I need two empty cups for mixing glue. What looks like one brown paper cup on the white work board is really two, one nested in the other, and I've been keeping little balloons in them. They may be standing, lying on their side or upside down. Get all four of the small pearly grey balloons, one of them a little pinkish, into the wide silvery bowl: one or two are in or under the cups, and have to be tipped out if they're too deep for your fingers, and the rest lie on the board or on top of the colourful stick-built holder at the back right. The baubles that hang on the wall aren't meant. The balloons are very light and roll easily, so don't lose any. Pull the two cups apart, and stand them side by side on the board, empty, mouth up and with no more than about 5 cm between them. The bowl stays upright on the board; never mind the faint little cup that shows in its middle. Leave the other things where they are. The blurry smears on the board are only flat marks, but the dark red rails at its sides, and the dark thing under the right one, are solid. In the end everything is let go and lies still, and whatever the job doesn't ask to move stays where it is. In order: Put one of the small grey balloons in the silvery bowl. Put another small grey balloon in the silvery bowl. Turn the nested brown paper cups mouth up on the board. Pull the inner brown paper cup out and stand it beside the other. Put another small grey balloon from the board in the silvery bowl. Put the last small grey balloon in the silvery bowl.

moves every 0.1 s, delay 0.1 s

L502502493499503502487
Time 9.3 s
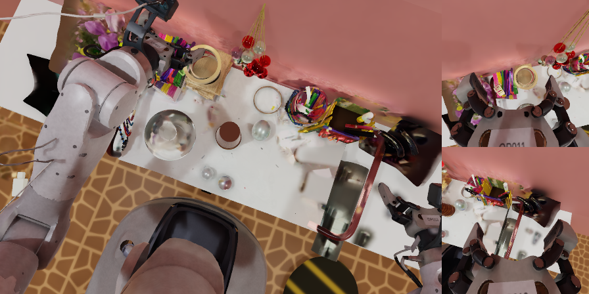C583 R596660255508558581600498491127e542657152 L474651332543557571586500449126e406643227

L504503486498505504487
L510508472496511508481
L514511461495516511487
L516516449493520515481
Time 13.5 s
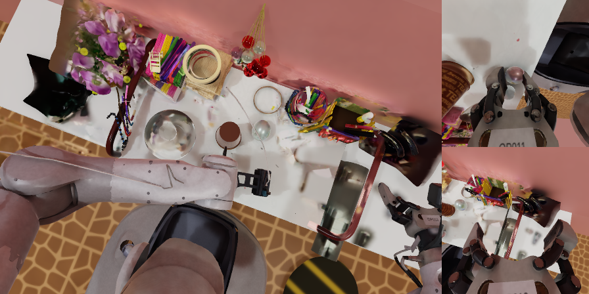C583 R596660255508558581600498491127e542657152 L499714251509600499488500401033e418629251

hold
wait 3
L500495499
L500489499
L495479503
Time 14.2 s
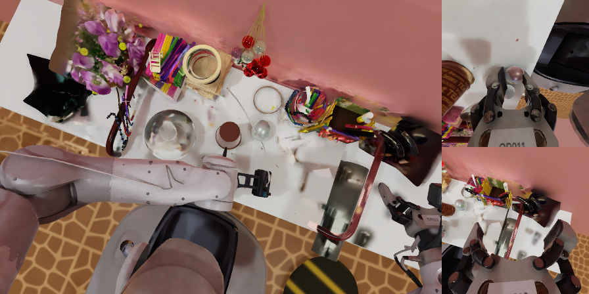C583 R596660255508558581600498491127e542657152 L499713251509600499488500401033e417628251

L491470508
L483464519e478476520
L477460525e473469523
L466467538
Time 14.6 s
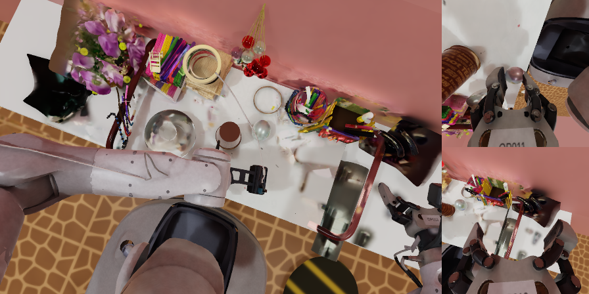C583 R596660255508558581600498491127e542657152 L493701255509600497488499401033e411623256

L461475542
L457489547
L458499547e468476503
L461514541e477484500
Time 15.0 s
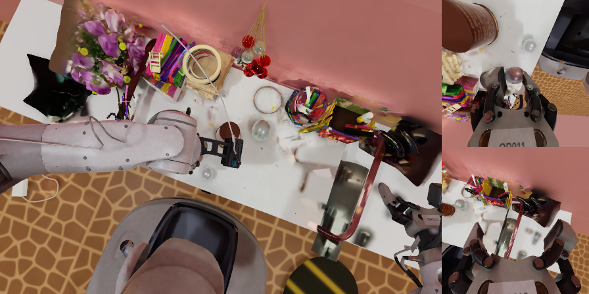C583 R596660255508558581600498491127e542657152 L478694271510599498487500401033e397613259

L465524536
L475533522
L481536514
L491531504
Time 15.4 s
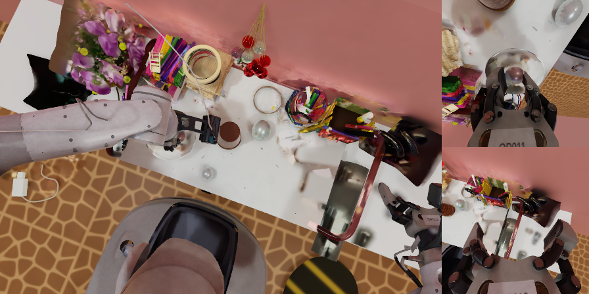C583 R596660255508558581600498491127e542657152 L467703283510599500488501401033e392610259

L495526500
L499517498499500500516
L498511499499500500516
L498505500500501500511
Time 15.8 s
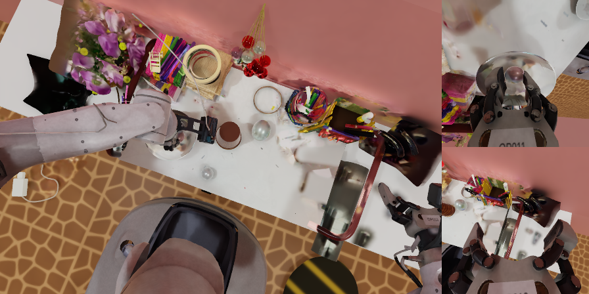C583 R596660255508558581600498491127e542657152 L465711284510599499488500401041e394613258

L498503499
L499502499
L499501499
L499501499
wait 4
R493503501501499500492 L500498500
R486506503503498500492 L500495500
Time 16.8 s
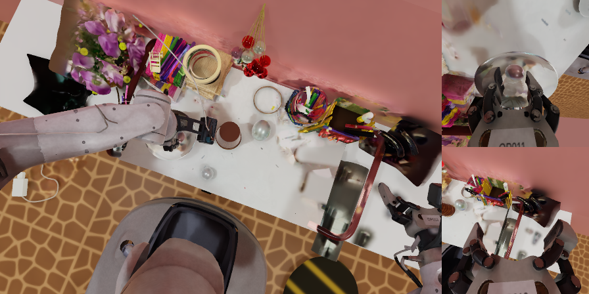C583 R595660255508558581600498491125e541657151 L465712284510599499488500401047e394613258

R470512506505495500487 L500484500
R458517507507493500491e473501480 L500474501
R445524509508492501488 L504467499501497497506
R437528509509491501492 L506465494502495495506
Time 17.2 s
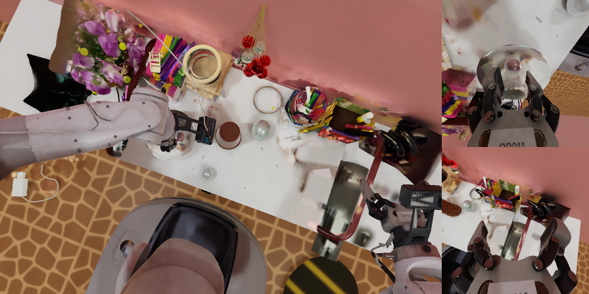C583 R583665258503550586600498498111e533658146 L464706283510599498488499401048e391611258

R432529510510489502488 L511471482504492490510
R433530509510489503491e483493472 L515479472506488486507
R434531509509490503487e492493475 L518494456507484482507
R433533508508490503491 L522503448508481478500
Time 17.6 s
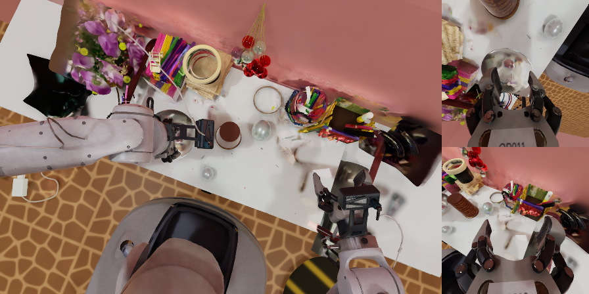C583 R558674263491535593599498511096e522656137 L469696276525596510505509400059e382609254

R433531509509489504492 L522511446505483479500
R434530510509490504500 L520516451504485482500
R435530510509490504500 L518518465503488487500e501529475
R434530510509490504500e507504509 L515518473501492491500e505526478
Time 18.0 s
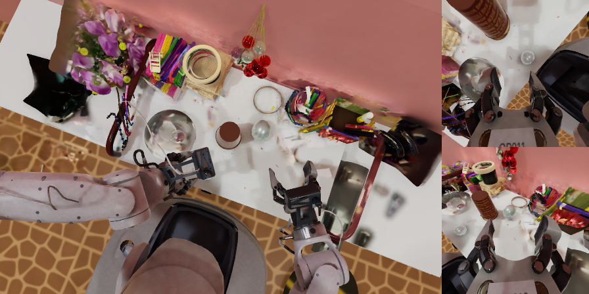C583 R532685267476521595597499524087e521655134 L478700260546584529532514406061e377616244

R442527509508491504500 L511514490501495495500
R449524508507491503500 L507511499
R465517506505494502500 L503505503
R476511504502496502500 L501502502
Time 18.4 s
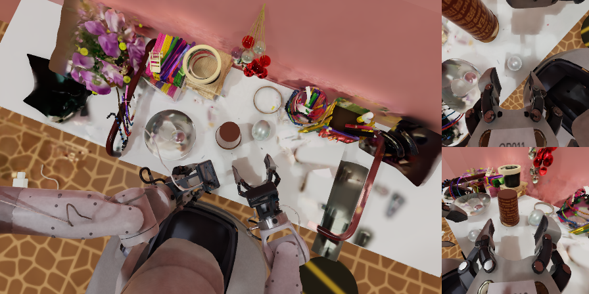C583 R510694270464508593593499536086e523656138 L482705255550581532538513408061e379623239

R489505502
R496502501
hold
hold
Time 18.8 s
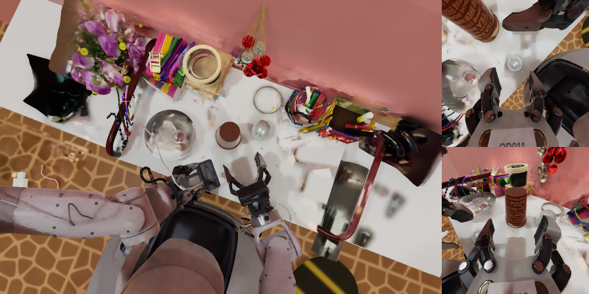C583 R506696270462507592592500538086e523657141 L483705256550581532538513408061e379623239

hold
L502502501
L503504502
L506509504
L508512506
L509513507
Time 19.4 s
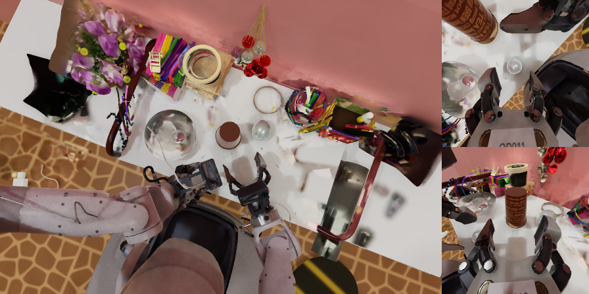C583 R506696270462506592592500538086e523657141 L484708256550581532538513408061e381625239

L509513507
L506509505
L504505504
L502502503500499500460
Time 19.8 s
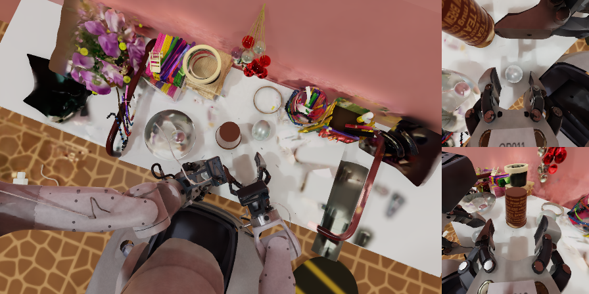C583 R506696270462506592592500538086e523657141 L487713258550581532538513408061e385628239

L501499502500499499460
L500498502500500499469
L499499501500500500488
L500499501500500500492
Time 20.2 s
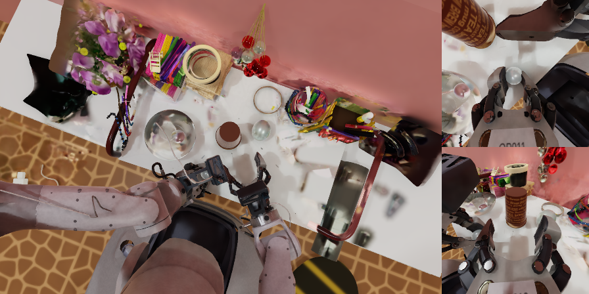C583 R506696270462506592592500538086e523657141 L487713258550580532538513409027e385628239

L501499501500500500492
L501499501500500500492
L500494500
L499489499
L495477503499501501490
L490468506499502502490
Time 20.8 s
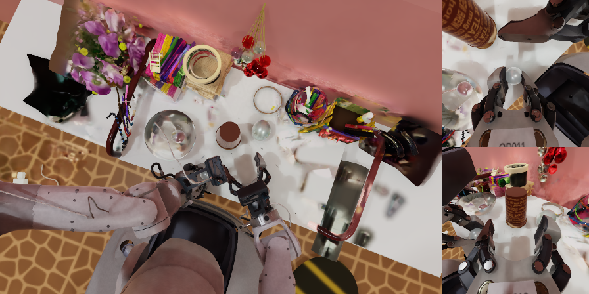C583 R506696270462506592592500538086e523657141 L487710258549581531538512408027e383626240

R499501503 L481460517498504503490
R498502506 L473458522495507504490
R496505512 L463467536495509506490
R495507516 L458478541495510507490
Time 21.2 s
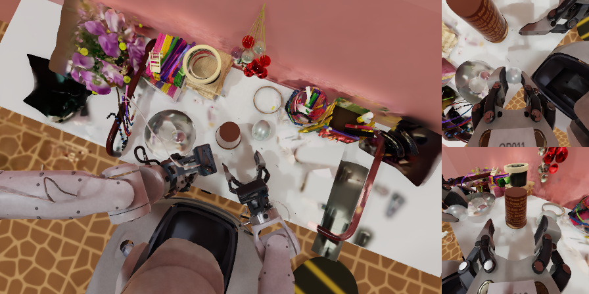C583 R505697272462506592593500538086e523657143 L478696263547586521530507405027e375615244

R491507523 L456500542495508508490
R489507529 L458515540495507507490
R488505531 L468528529496505505490
R489504530 L477534523498503504490
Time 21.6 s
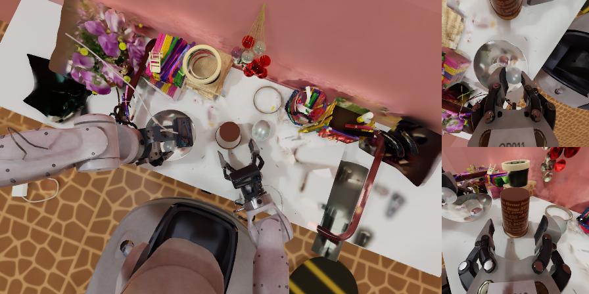C583 R502700282462507592593500538086e522658153 L462697277541591508516501401027e371606246

R491502524 L489533509498502503490e509517499
R492501520 L494527503e508516497
R496501513 L498518499499499500516
R497500507 L498511500500500500516
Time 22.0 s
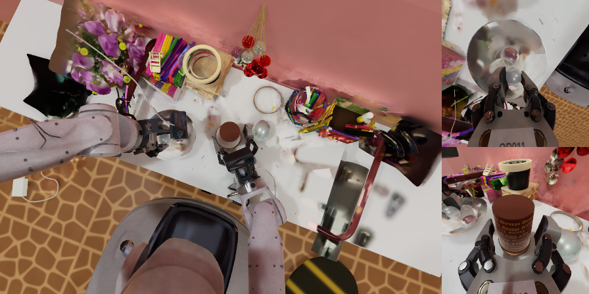C583 R498701291462506592592500538086e522657162 L458708281539592505514500401028e373610246

R499500503500500499470 L499505500500500500512
R499499501500500499470 L499503498
R500498500500500500481 L499502498
R501497500500500500493 L499502498
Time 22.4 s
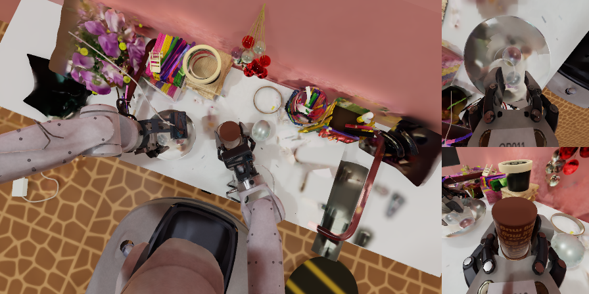C583 R498701292462506592592500538063e521657164 L458710281539592505514500401042e374611246

R500494499 L499502499
R500491499 L499502499
R501488499
R501486500500500500506
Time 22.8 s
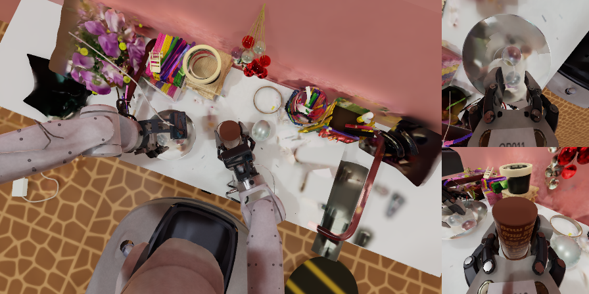C583 R497698292462507592592499538061e521657162 L457710281539592505514500401042e374611246

R501485500
R501484500
R501482499
R501479499
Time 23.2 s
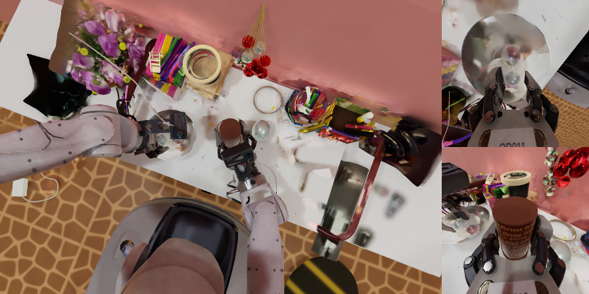C583 R497692292462507592592499538061e519657160 L457710281539592505514499401042e374611246

R500478500
R501478500
R501483499
R501488499
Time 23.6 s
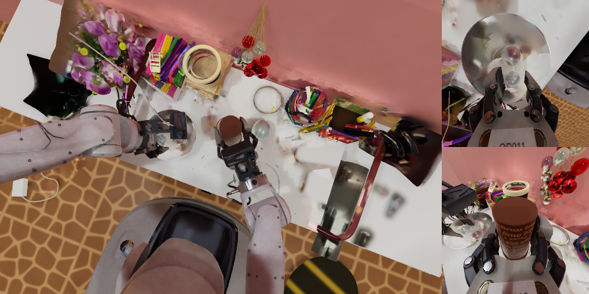C583 R497684292462507592592499538061e517657157 L457710281539592505514499401042e374611246

R500495499
R501498500
hold
hold
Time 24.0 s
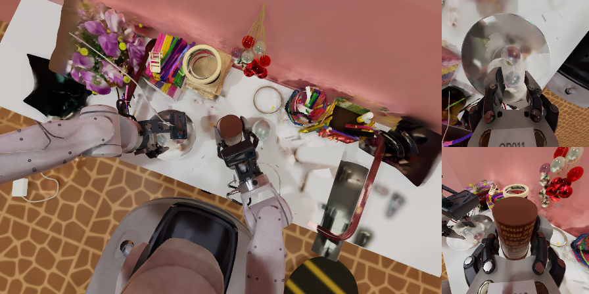C583 R497682292462506592592499538061e517657157 L457710281539592505514499401042e374611246

R503497496500498501500
R506495493500496501500
R513492490498493504500
R516490487495490508500
R521488486492491515500
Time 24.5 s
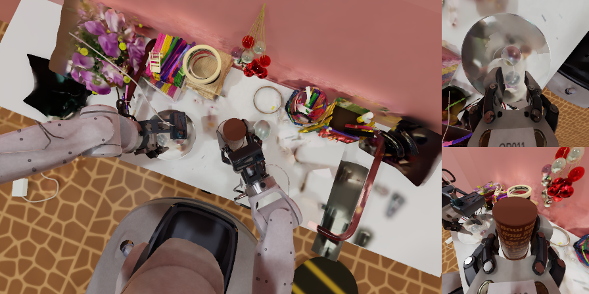C583 R499680288453506588588506546061e519658156 L457710281539592505514499401042e374611246

R521487486489491520500
R518490489484493525500e512501503 L500497500
R517491492481495527500e521502501 L500493500
R512496489478494529500 L498482500
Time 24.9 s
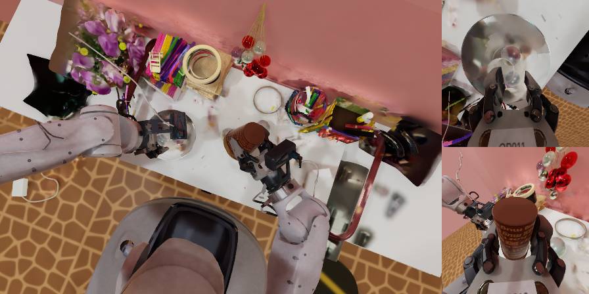C583 R506675283442505581575542551061e522658157 L457710280539592505514499401042e373610246

R511495489477493530500 L497472502
R512497490476494528500e519501503 L503460502502500499500
R513499491476495526500 L509453499504500498500
R511499490476494525500 L524450496507500495496
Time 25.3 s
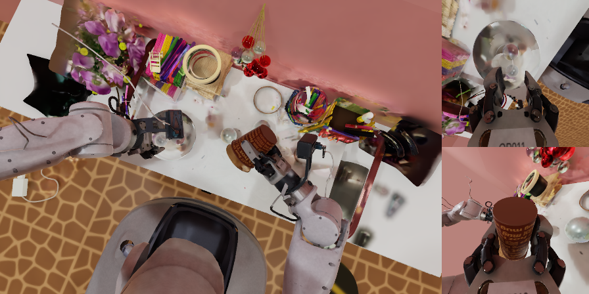C583 R510672279433504574543584534061e529658158 L457699279538592505515500401042e370605245

R511499491475494525500 L533452493508500494500
R511499493475496525500 L545454489510500492495
R509500494474497525500 L553456488512500491500
R507501495474498525500 L558457484511500490500
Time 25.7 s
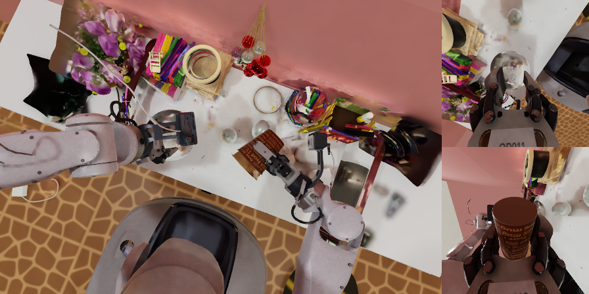C583 R514672276426504567506600500061e532658161 L471681277546587518517511402037e370604246

R505501497474499524500e509500501 L557457485511500490500
R503502499473500524500e508500499 L557457485512500490500e529528507
R501505499473500523500 L556459484511500491500e536530508
R500504500477501520500 L550464484509500491500
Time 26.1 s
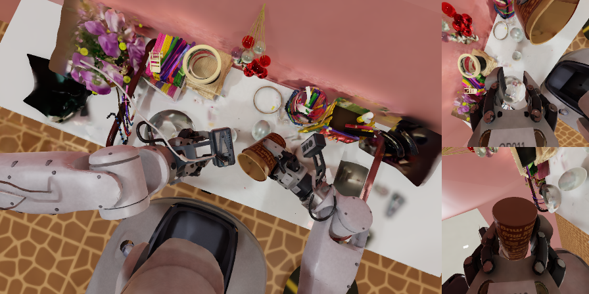C583 R516673275423503564471588462061e534658161 L493665272555577533520526406036e379612250

R501503501480502517500 L543468488508500492500
R501502500486501512500 L529478491506500495500
R501501500491501508500e503500498 L520484493504500497500
R501501500496501504500e505500497 L509492497
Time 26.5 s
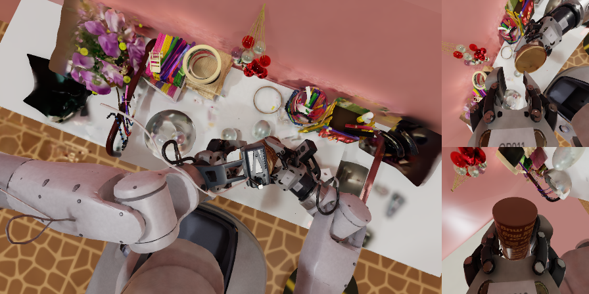C583 R516673275424502565453567442061e532658162 L508654268562567541523534409036e391619252

R500503498 L504496499
R500501499
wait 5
L502503502
L503505503
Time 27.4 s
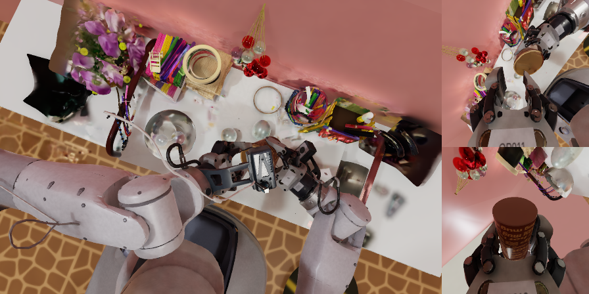C583 R516674275424502565451565441061e533658162 L510652267562567541523534409036e394620253

L507510506
L509514508
L511519510
L512521511
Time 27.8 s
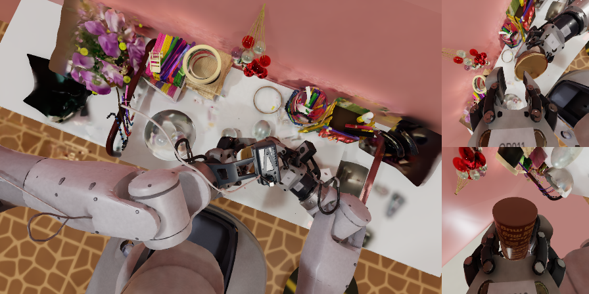C583 R516674275424502565451565441061e533658162 L513656270562566542524535409036e396621253

L511520510
L509518508
L506513505
L504509503
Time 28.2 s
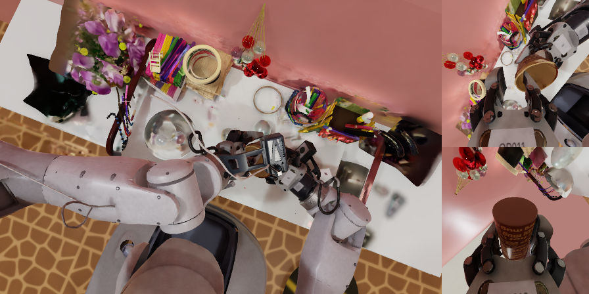C583 R516674275424502565451565441061e533658162 L517663274562566542524535409036e399623253

L502504501500501500464
L501502499500501500464
L500501500500500500477
L500498502500499499491
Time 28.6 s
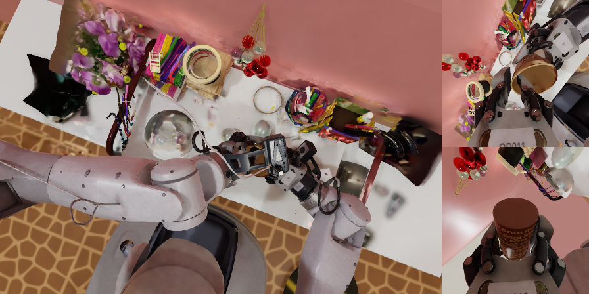C583 R516674275424502565451565441062e533658162 L518665274562567540522534409009e400623253

L500498502500499499492
L500498502500500499492
L500498502
L500498502
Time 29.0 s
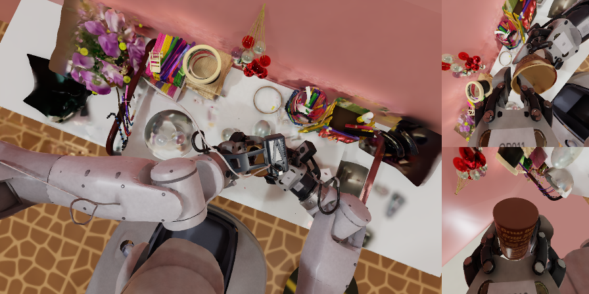C583 R516674275424502565452565441063e533658162 L517665274562567540523534409009e400624253

L500498502
L500499502
hold
hold
hold
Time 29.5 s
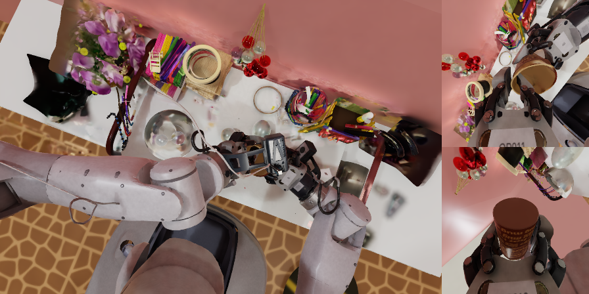C583 R516674275424502565452565441063e533658162 L518665274563567540523534409008e400623253

R500501500499500500514
hold
R500501500500500500496 L500500500501499500494
R500501500500500500490
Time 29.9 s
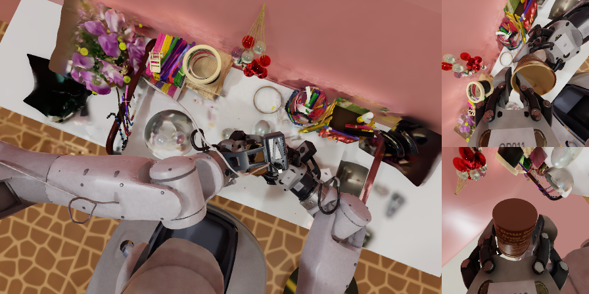C583 R516674275424502565452565441074e533658162 L518665275563566541523534409005e400623253

R499501499500500500493
hold
hold
hold
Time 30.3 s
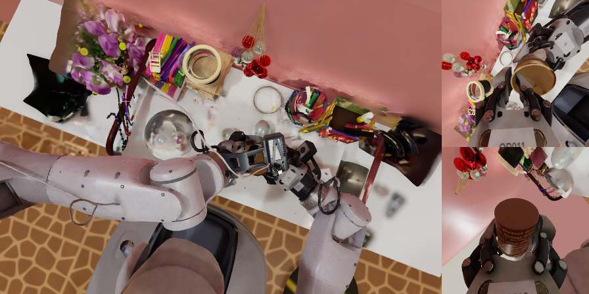C583 R516674275424502565451565441070e533658162 L517665275562566541523535409005e400624252

R499500500500499500514
R500500500500499500509
R501500499500500500516
R503499498500500500511
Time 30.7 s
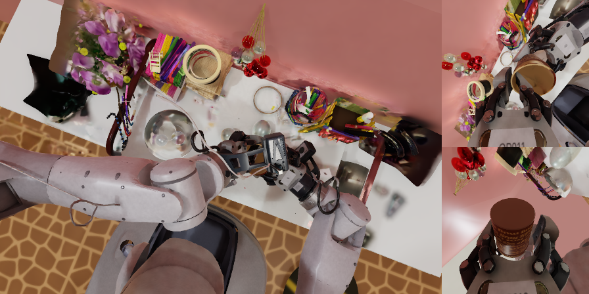C583 R516674275424503565452564441081e534658161 L518665275562566542524535409005e400624252

R511498492500500500507
R518496488
R525497481503501498500e521499480 L500503498498500502496
R528497476505501496500e524498475 L500505498497500503496
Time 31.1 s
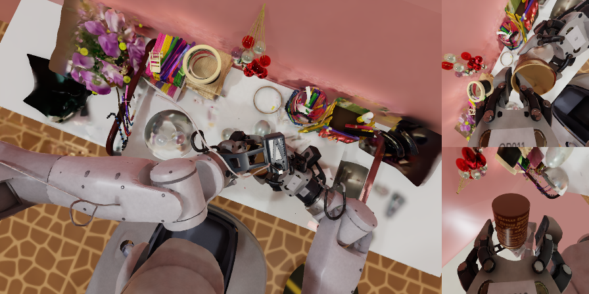C583 R520674271424502565452565441089e536658158 L518665275562566542524535409004e400624253

R526502473510501489500 L502509498495499505496
R521499474517501485500 L502513496492498508496
R514501477522502479500 L503516495490497509496
R509502480526503475500 L503517495490496510496
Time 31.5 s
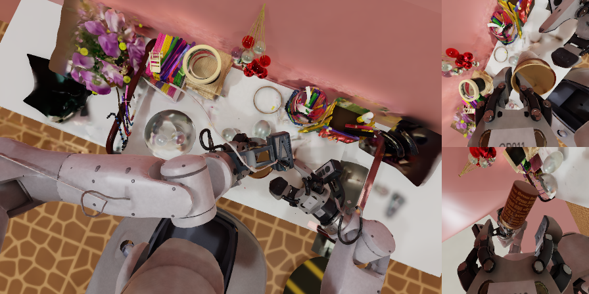C583 R530674261425503567464582456089e543657148 L518669273555575536523528407004e405624253

R505503482528503473500e504495472 L503519495490496511496
R505505483528505472500e503494472 L504518495489496511496
R502508483527505471500 L504519495489496511496
R500509484526506471500 L504518495489496511496
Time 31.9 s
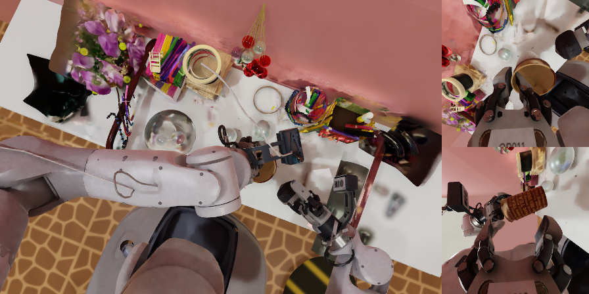C583 R532676253431504572501600495089e543655138 L519677270541587526525516405004e415625254

R501510487525507470500 L503519495489496511496
R499510488524508470500 L503519496489496511496e528489507
R498511490523508469500 L502517496490496510496e525486509
R497512491523508469500 L501514499493497510496
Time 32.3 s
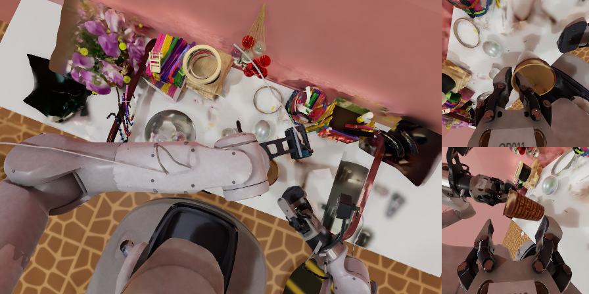C583 R531682248441506580546584528089e536654130 L521685267527596512529504404004e426624255

R497513493522509469500 L500511498495498507496
R498515495520511469500 L500508498497499504496
R491522492520510463500e496491480 L499505498498500503496e505489507
R484525491522511458500e494491481 L499502499e503486510
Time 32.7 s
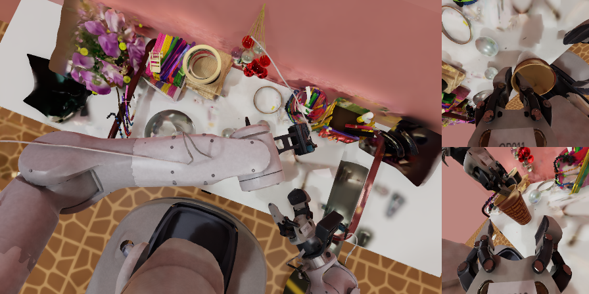C583 R532689246454507589578552536089e527653127 L521688266519598505531499405004e432622256

R482527491520512460500e494492484 L498500504
R477526490519510462500e492494489 L497502502
R476520490514507474500 L498502500
R481516493507505489500 L498502500e500489507
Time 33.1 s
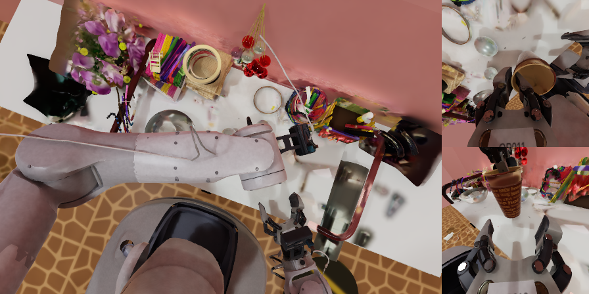C583 R529699244472505596596507528089e525651122 L522688267518598506531500405004e433618258

R493508499501503497500 Le500489507
R499502501 L498500503
R501498502
R501498502
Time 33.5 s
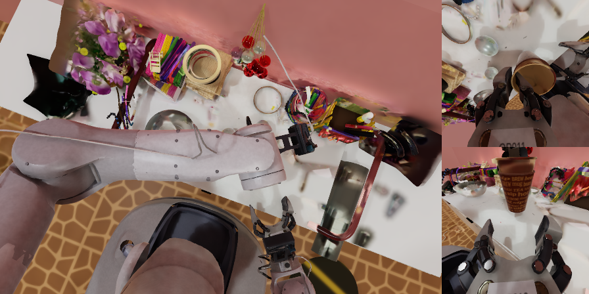C583 R525702243475504597597500525089e523650122 L521689267517598506531500405004e433616260

R501498502
R501498501
R501499501
hold
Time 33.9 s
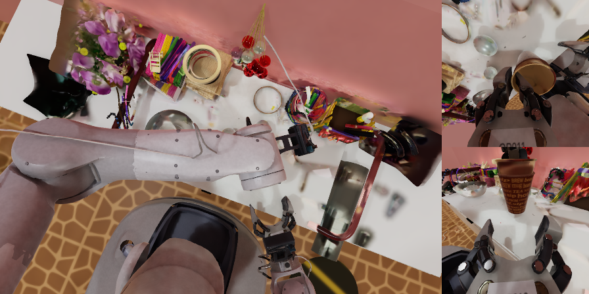C583 R525702243475504597597500525089e523650122 L521689266517598505531500405004e433616260

hold
hold
L500502500
L500504500
L500508500
